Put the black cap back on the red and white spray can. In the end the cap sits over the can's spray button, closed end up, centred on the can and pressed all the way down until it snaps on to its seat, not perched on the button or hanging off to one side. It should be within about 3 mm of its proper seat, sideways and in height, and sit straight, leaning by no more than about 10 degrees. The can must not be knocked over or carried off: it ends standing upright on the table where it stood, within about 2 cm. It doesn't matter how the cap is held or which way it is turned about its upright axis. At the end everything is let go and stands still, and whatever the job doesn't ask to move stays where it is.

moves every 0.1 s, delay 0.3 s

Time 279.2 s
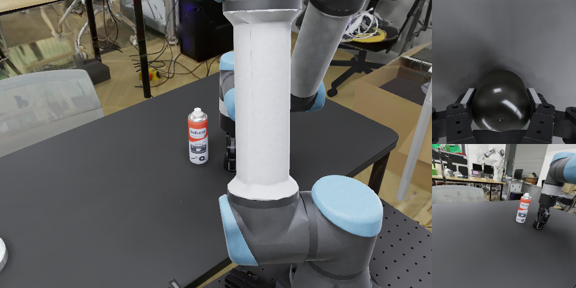C536 R509688493500600500490500400048

hold
hold
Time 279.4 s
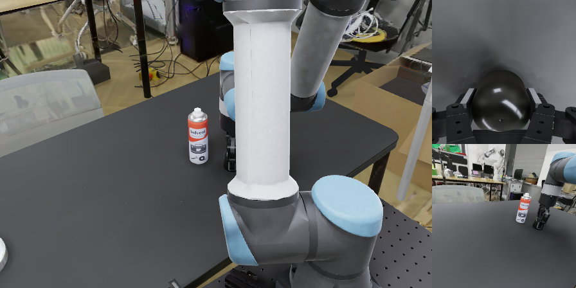C536 R509688493499600500490500400047

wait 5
R500492499
R500484499
R500469499
R500455500
R499436502
R497422503
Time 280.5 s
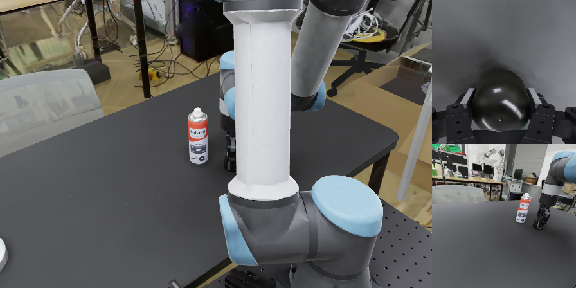C536 R509686493499600499490499400047

R491412505
R491429505
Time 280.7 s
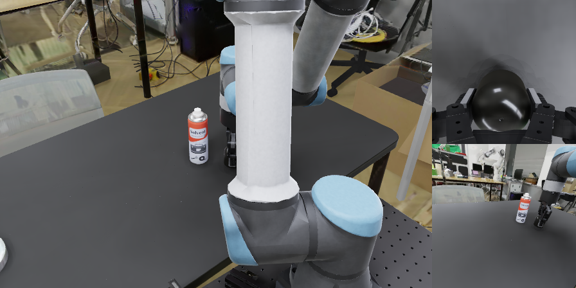C536 R509681493499600499490499400047

R486426506
R473429509
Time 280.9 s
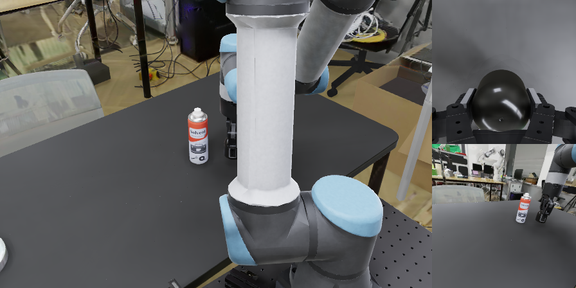C536 R509672493499600499490499400047

R461427513
R447430517
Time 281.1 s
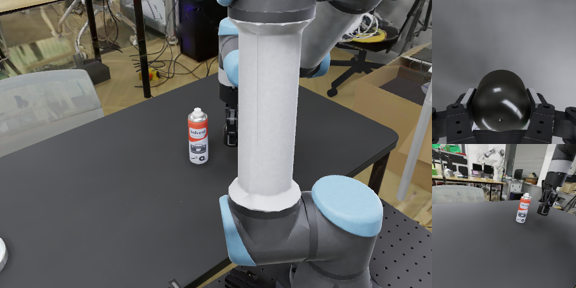C536 R508663494499600499490499400047

R455446514
R449449516
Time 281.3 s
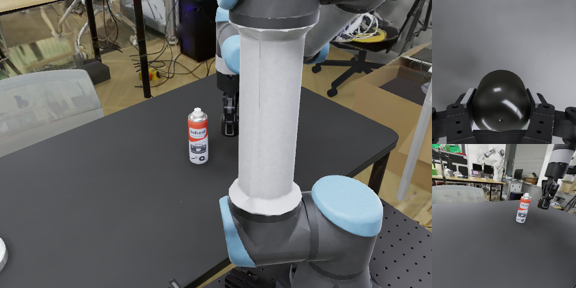C536 R505655495499600499490499400047

R450457515
R449460516
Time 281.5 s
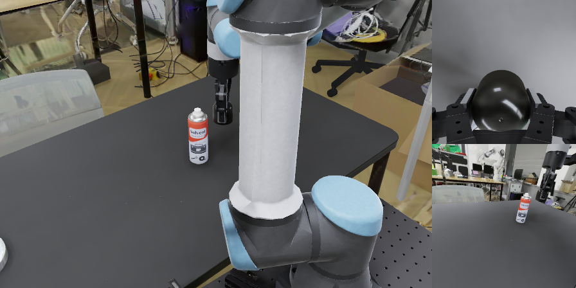C536 R499648497499600499490499400047

R454466514
R461472511
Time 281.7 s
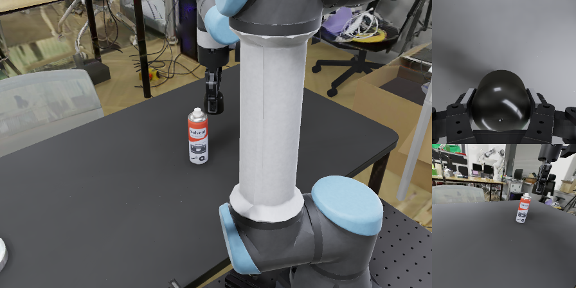C536 R493642499499600499490499400047

R472480508
R482487505
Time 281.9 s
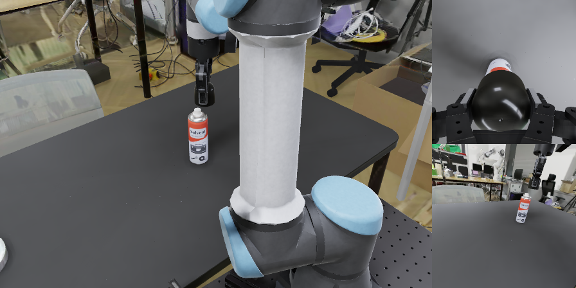C536 R487638501499600499490499400047

R489492503
R494495501
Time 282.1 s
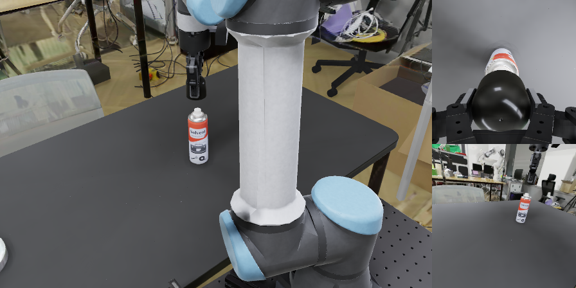C536 R483635502499600499490499400047

R496497500
R498497500
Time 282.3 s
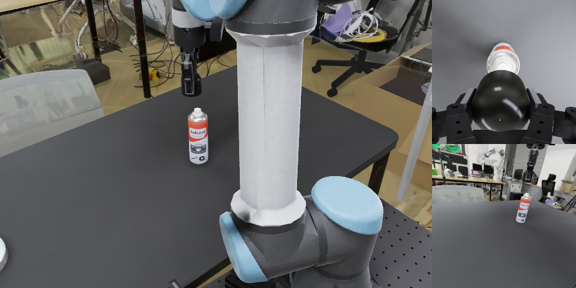C536 R481634503499600499490499400047

hold
hold
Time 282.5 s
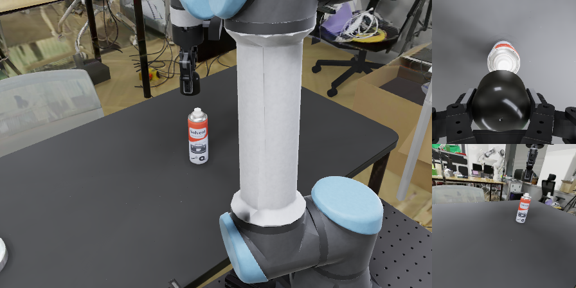C536 R481633503499600499490499400047

hold
hold
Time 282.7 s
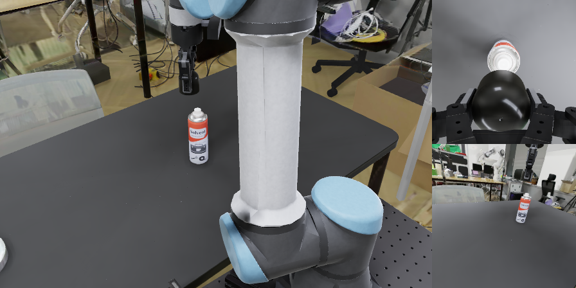C536 R480633503500600500490499400047

hold
R504503499
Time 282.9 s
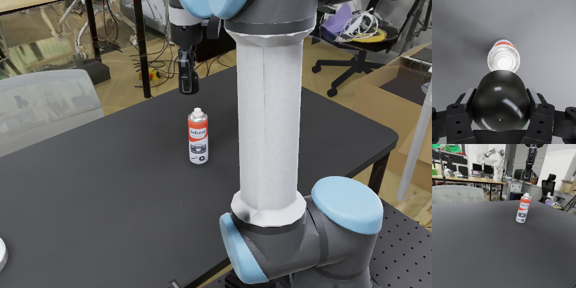C536 R480633503500600500490500400047

R506505499
R509508498
R510509497
R511511497
R511512497
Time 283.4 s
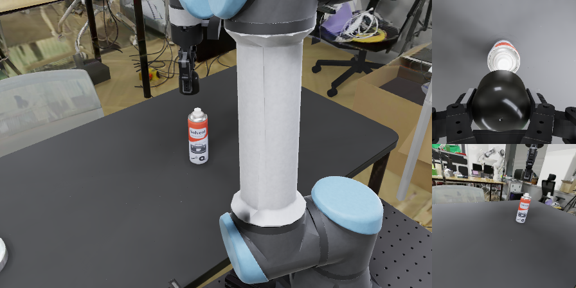C536 R481634503500600499491499400047

R510513498
R509514498
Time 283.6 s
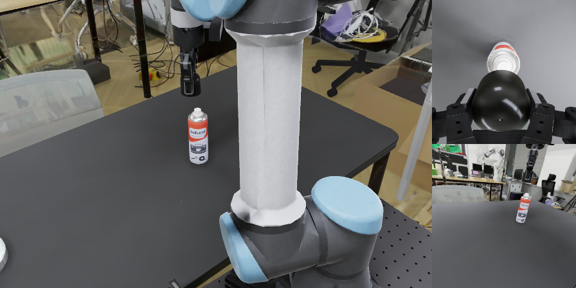C536 R482635502500600499491499400047

R508514498
R507515498
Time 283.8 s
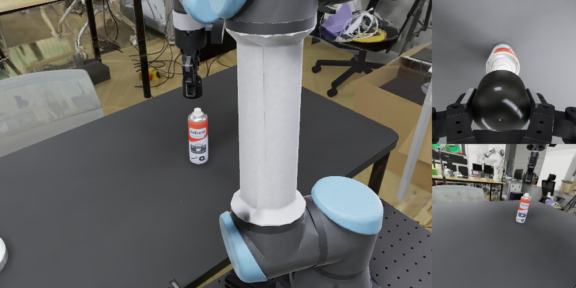C536 R483636502500600499491499400047

R506516498
R505517498
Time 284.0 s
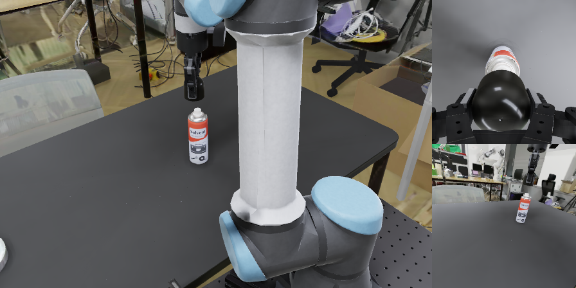C536 R484638502500600500491500400047

R504518499
R503518499
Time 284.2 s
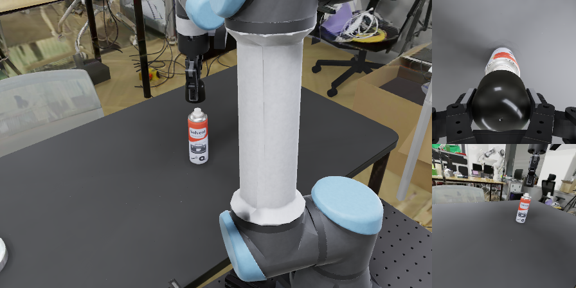C536 R485639502500600500491500400047

R503518499
R502518499
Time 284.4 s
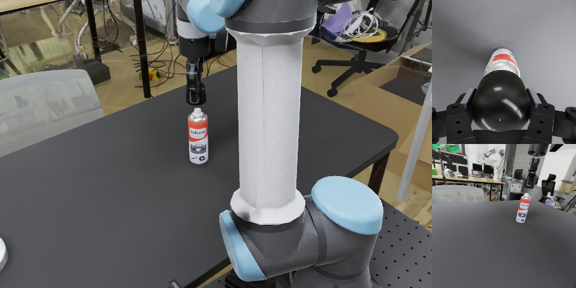C536 R485641501499600500491500400047

R502515499
R502514499
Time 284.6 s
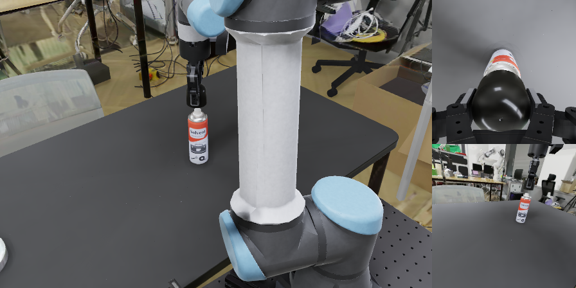C536 R485643501499600500491500400047

R502514499
R502513499
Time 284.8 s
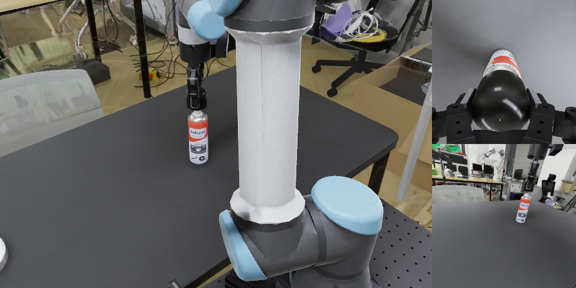C536 R485644501499600500491500400047

R502513499
R502512499
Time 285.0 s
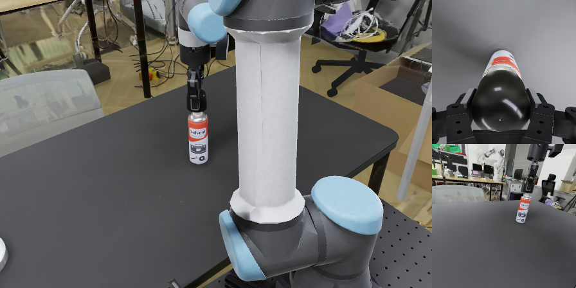C536 R485646501499600500491500400047

R502512499
R502511499
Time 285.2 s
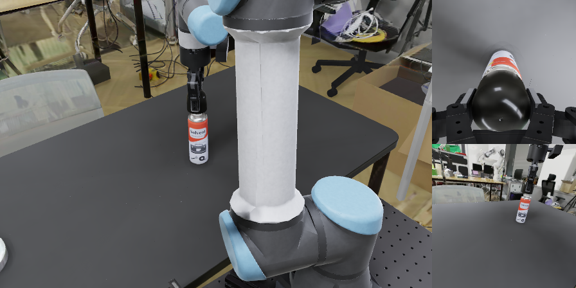C536 R485647501499600500491500400047

R502510499
R502509500
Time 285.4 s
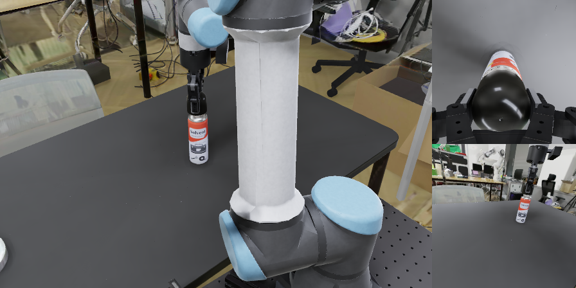C536 R485648501499600500491500400047

R502508500
R502508499
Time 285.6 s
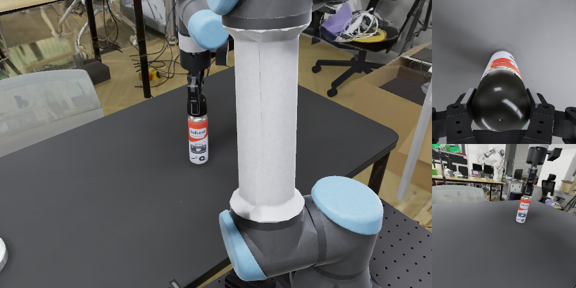C536 R485649501499600500491500400047

R502507499
R502507499
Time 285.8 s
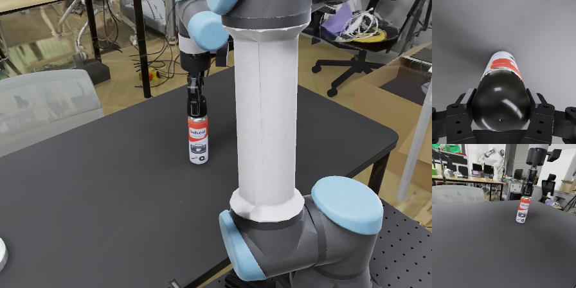C536 R485650501499600500491500400047

R502507499
R502506499
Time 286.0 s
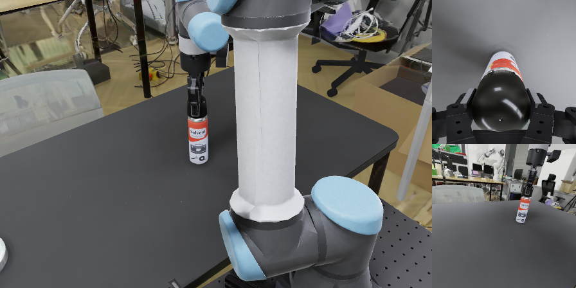C536 R485650501499600500491500400047

R502506499
R502506499
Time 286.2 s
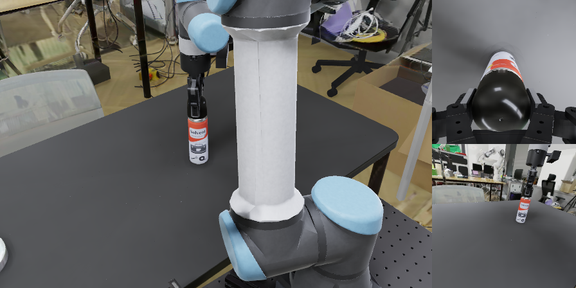C536 R485651501499600500491500400047

R502506499
R502506499
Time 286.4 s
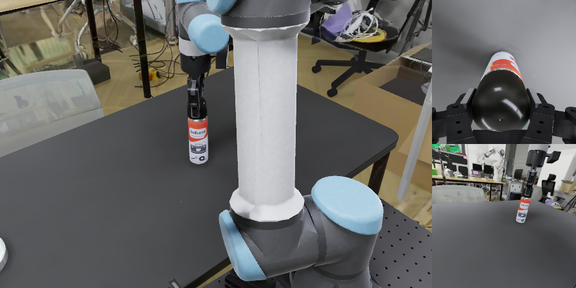C536 R485651501499600500491500400047

R502506498
R502506498
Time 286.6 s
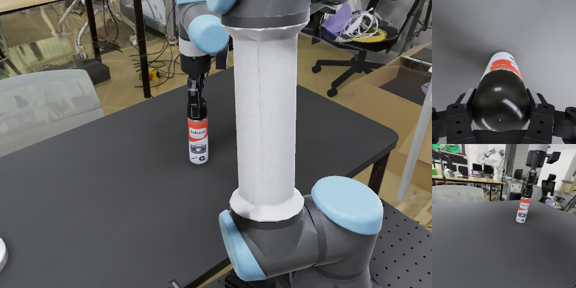C536 R485651501499600500491500400047

R502507498
R502507498
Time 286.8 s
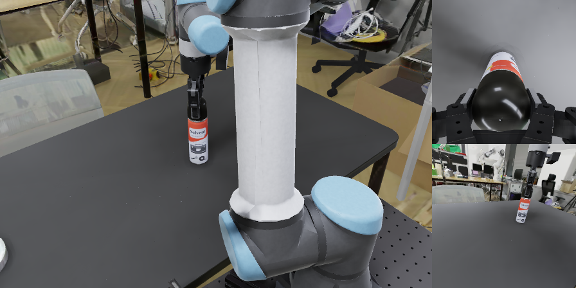C536 R485652501499600500491500400047

R502507498
R502508498
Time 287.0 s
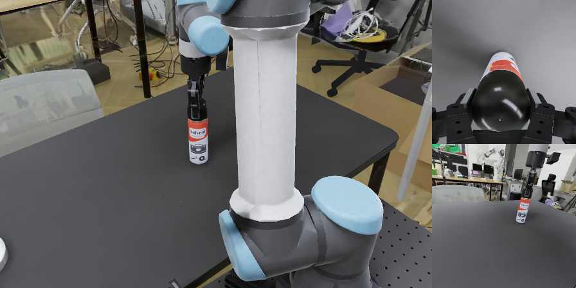C536 R485652501499600500491500400047

R502507498
R502506498
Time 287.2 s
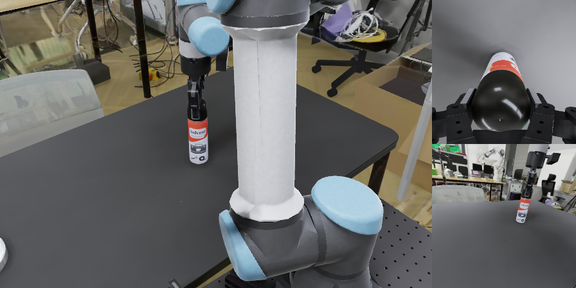C536 R485652501499600500491500400047

R502505499
R502504499
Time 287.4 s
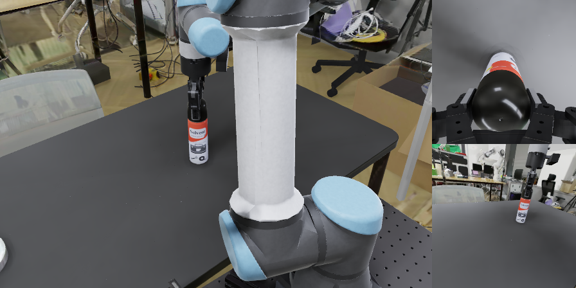C536 R485653501499600500491500400047

R502503499
R502503498
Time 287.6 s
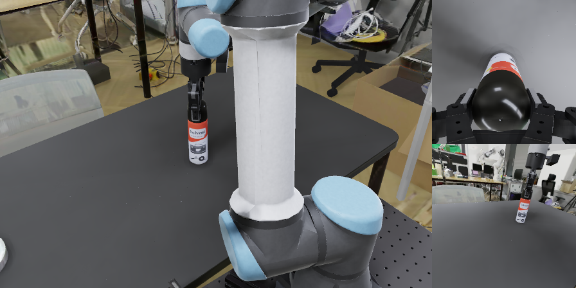C536 R485653501499600500491500400047

R502503498
R502503498
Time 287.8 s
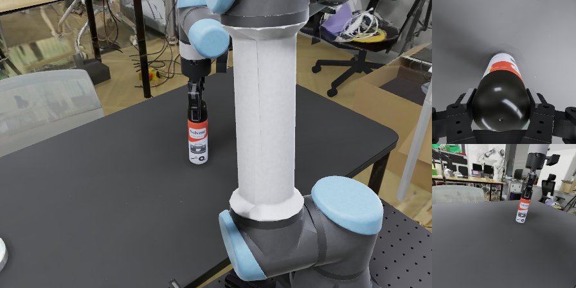C536 R485653501499600500491500400047

R501502499500500500514
R500500500500500500510
R500499500500500500529
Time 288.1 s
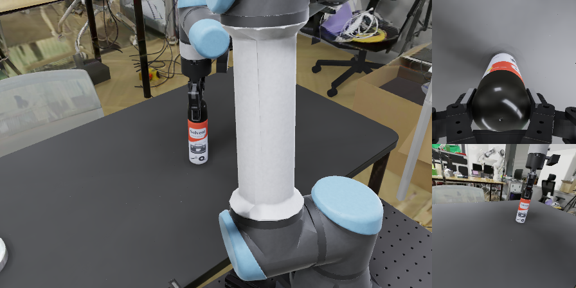C536 R486653501499600501491500400047

R500498499500500500529
R500497499500500500537
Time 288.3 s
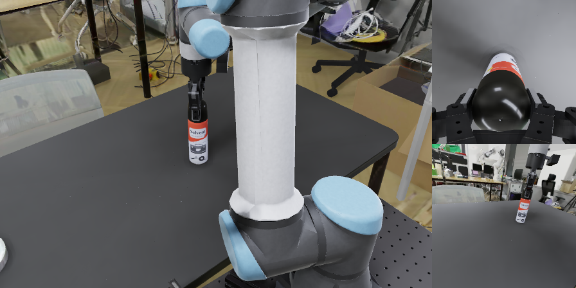C536 R486653502499600501491501400047

R500496499500500500526
R500490499500500500520
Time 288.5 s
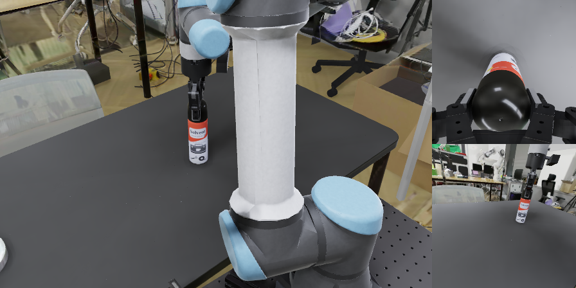C536 R486653502499600501491501400059

R500484500500500500509
R500470500
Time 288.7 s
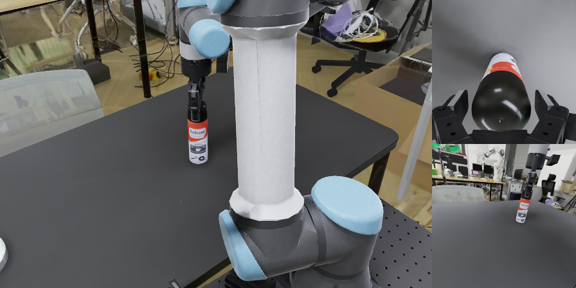C536 R486653501499600500491500400076

R499458501
R499449501
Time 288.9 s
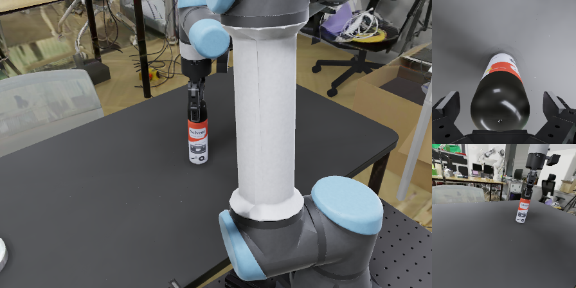C536 R486653501499600500491500400084

R499443501
R499447501
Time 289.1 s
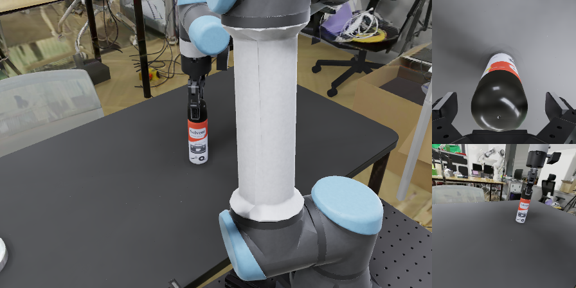C536 R486650501500600500491500400085

R499452501
R499465501
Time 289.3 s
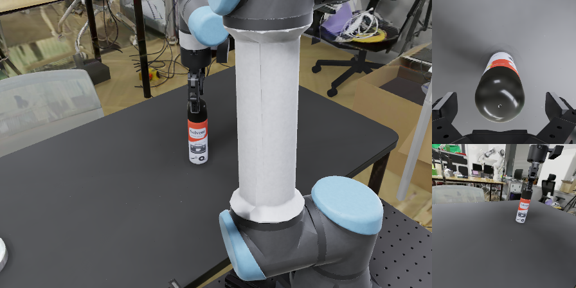C536 R486644501500600500491500400085

R500476501
R500485501
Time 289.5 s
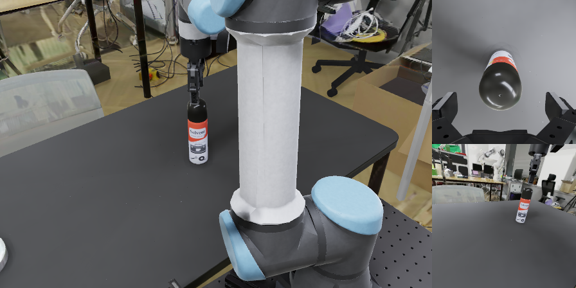C536 R486638501500600500491500400085

R499490501
R499492501
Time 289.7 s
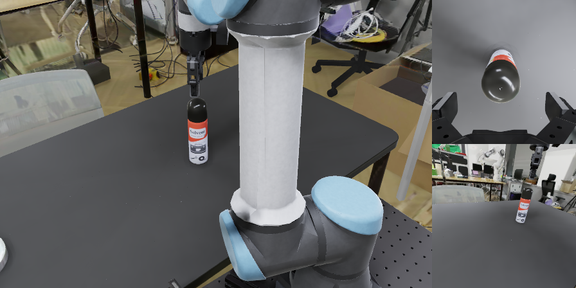C536 R486634501500600500491500400085

R499493501
R499494501
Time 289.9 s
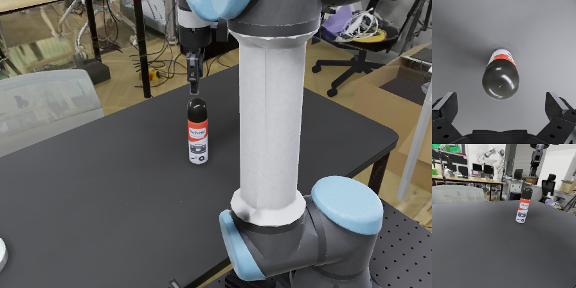C536 R486633501500600500491500400085

R500496501
hold
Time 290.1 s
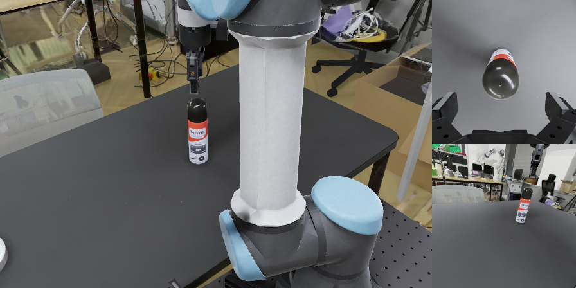C536 R486633501499600500491500400085

hold
hold
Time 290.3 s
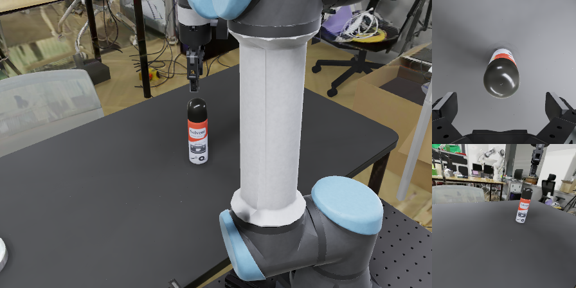C536 R486632501499600500491500400085

hold
hold
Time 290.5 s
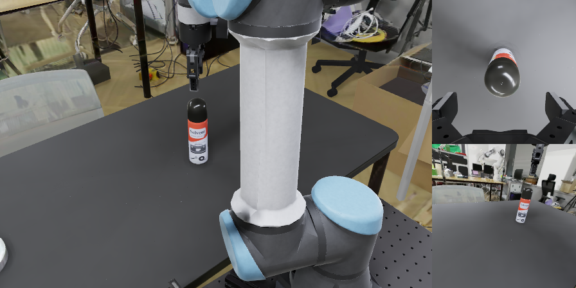C536 R486631502499600501491501400085

hold
hold
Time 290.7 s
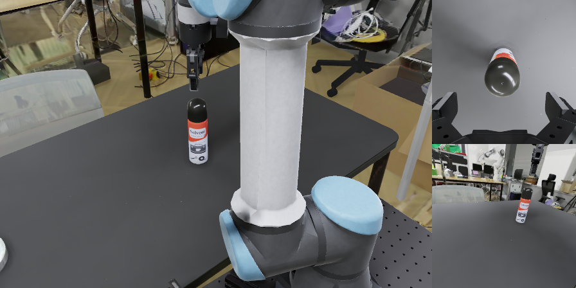C536 R486631502499600501491501400085

hold
hold
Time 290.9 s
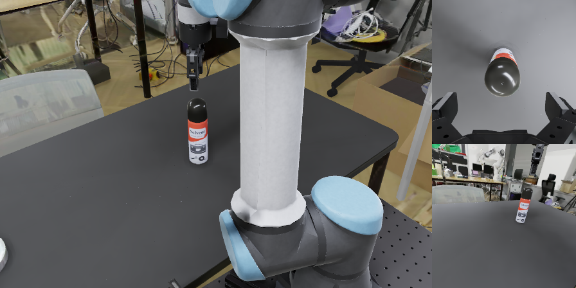C536 R486631502499600501491501400085

hold
hold
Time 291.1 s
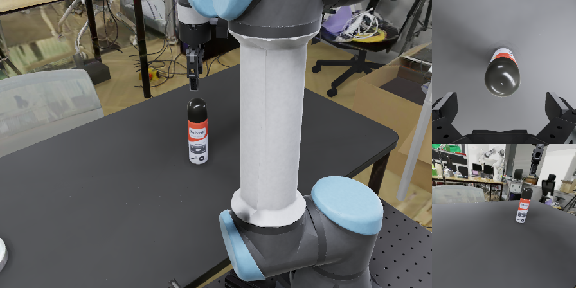C536 R486631502499600501491501400085

hold
hold
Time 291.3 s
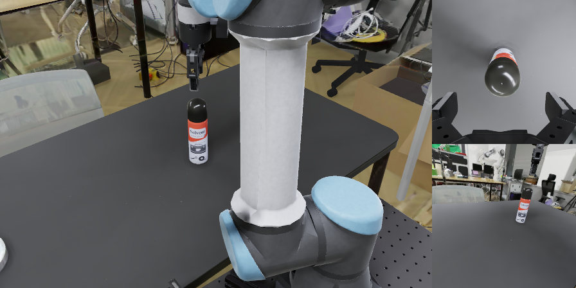C536 R486631502499600501491501400085

hold
hold
